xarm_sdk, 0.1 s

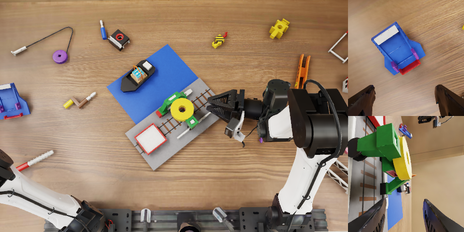R 327 -82 79, 18 98 -8, 23 4 97, 40. L 316 550 147, 33 -12 -94, -38 -92 -2, 63. Camera 29 21 890, 31 1 -95, -1 -100 -1
right.set_servo_cartesian([326.8, -82.3, 78.7, 94.9, -12.5, 168.7])
right.set_gripper_position(381)
left.set_servo_cartesian([316.5, 550.2, 146.6, -179.0, -20.7, -22.8])
left.set_gripper_position(597)

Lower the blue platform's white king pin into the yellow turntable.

right.set_servo_cartesian([326.7, -82.3, 78.6, 94.8, -12.5, 168.8])
right.set_gripper_position(386)
left.set_servo_cartesian([322.0, 554.6, 138.3, -180.6, -21.4, -21.2])
left.set_gripper_position(592)
